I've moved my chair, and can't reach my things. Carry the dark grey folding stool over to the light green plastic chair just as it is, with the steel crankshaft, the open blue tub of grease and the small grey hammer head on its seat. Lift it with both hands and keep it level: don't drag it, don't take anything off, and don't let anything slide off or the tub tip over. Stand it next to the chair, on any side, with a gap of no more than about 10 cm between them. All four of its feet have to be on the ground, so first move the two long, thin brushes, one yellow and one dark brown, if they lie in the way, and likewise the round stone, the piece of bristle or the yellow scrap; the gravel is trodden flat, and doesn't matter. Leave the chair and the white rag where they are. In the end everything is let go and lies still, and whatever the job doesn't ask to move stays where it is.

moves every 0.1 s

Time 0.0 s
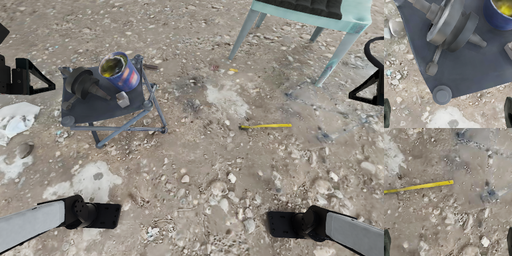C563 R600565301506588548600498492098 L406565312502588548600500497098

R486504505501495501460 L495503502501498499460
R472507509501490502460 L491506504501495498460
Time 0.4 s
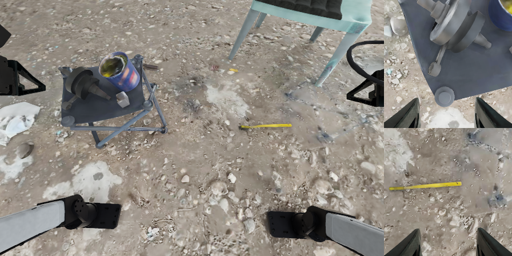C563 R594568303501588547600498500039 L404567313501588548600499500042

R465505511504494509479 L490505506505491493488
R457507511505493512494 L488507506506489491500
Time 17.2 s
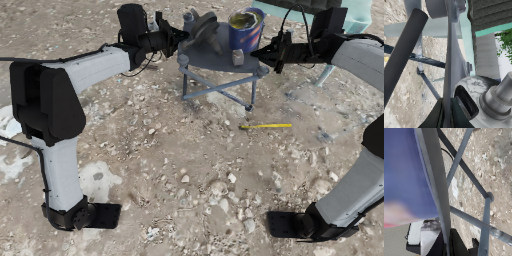C563 R550582358406522527518597485004 L497583387586514549521403490006

R520570516486501502496 L518473516509495495494
R515581512484500503496 L512479514508494495494
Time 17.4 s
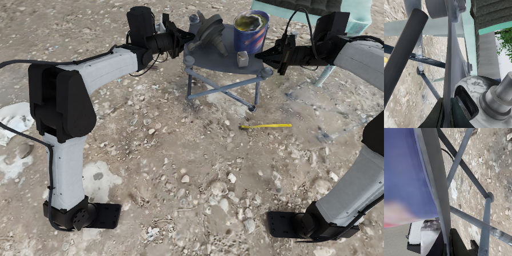C563 R553584359407522528518597485004 L501586388586514549521403491006

R508575510484500502496 L505472512508494494494
R508573508484500502496 L505467511509494494494
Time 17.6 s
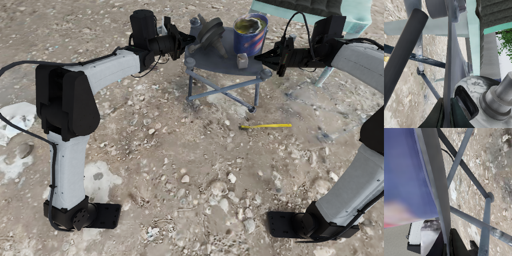C563 R554587360407522528518597484004 L502589389586515548521403492006

R506575505485499502496 L503478508508494495494
R505573504485499502496 L503474507509494495494
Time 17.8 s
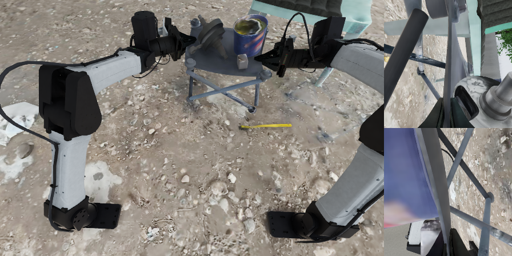C563 R555587360407522529518597484004 L502590390586514548521403491006

R505572504485499503496 L502473506508494495494
R504571503484499503496 L501472506507493496494
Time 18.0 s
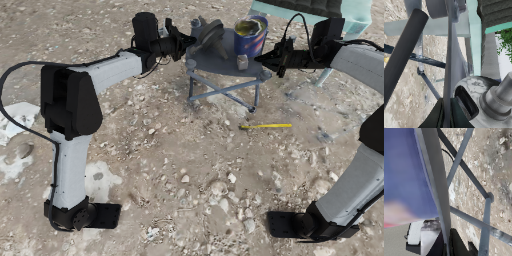C563 R555588360407522529518597485004 L503590390587514548521403491006

R504577503483499503496 L501486506506493496494
R504576503483499503496 L501485506506494496494
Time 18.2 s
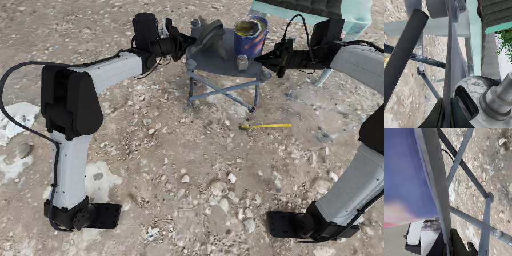C563 R555588360407522529519597485004 L503590390587514548521403490006

R504575502483499503496 L500485505505494496494
R503574501482499503496 L500484504504494496494
